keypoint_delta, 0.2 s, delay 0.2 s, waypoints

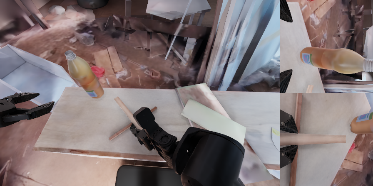R -44 502 161, -45 71 55, 78 0 63, 27. L -400 370 238, 36 56 74, 90 -1 -43, 95. Camera 560, -5 83 55, 100 6 0

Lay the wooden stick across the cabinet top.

R501499501521498522480497488
